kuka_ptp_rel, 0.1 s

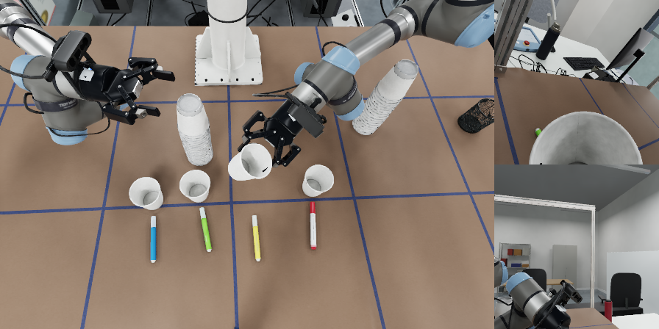R joints 42 -65 85 29 102 28, 487 -132 393, 27 96 8, 96 -27 0, 88. L joints -35 -123 -86 -160 -89 -63, 568 40 237, 55 -69 -48, -48 -73 50, 79. Camera 840 -15 825, -41 7 -91, 6 100 5

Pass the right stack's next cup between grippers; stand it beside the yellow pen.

R: PTP_REL {A1 0.02, A2 0.06, A3 -0.06, A4 0.01, A5 0.01, A6 0.02}
L: PTP_REL {A1 0.24, A2 -0.65, A3 1.85, A4 1.11, A5 0.64, A6 4.71}
L: GRIP(79.6)
